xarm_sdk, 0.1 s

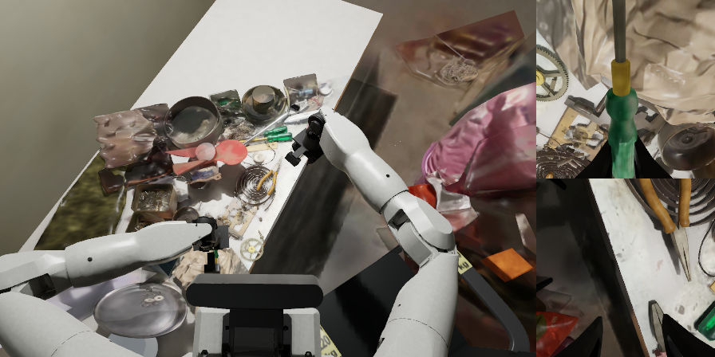R 696 -113 108, -7 21 -97, 68 72 11, 46. L 405 165 103, 17 3 -99, -10 99 1, 16. Camera 54 -28 1281, 43 2 -90, 2 -100 -2
right.set_servo_cartesian([695.9, -113.4, 107.7, 173.8, -11.3, 137.9])
right.set_gripper_position(431)
left.set_servo_cartesian([405.0, 164.9, 102.8, 179.5, 9.9, -174.1])
left.set_gripper_position(151)

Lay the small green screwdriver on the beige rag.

right.set_servo_cartesian([697.1, -99.3, 110.0, 173.5, -10.4, 140.8])
right.set_gripper_position(434)
left.set_servo_cartesian([381.2, 181.6, 101.0, 179.7, 10.1, -172.6])
left.set_gripper_position(0)
